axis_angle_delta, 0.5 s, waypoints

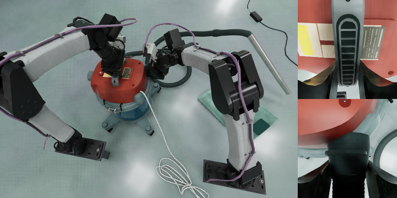R 397 56 361, 2 78 -62, 100 -3 -1, 50. L 314 196 440, 25 -4 -97, -2 -100 3, 28. Camera -43 -63 1000, 41 16 -90, 18 -98 -9

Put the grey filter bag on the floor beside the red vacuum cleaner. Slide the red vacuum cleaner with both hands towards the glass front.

right position: 3.0 18.3 -0.6; rotation: 0.71 -0.14 -0.69 21.7; gripper: 1.0
left position: 7.6 17.6 0.3; rotation: 0.07 -0.18 -0.98 16.1; gripper: 0.0
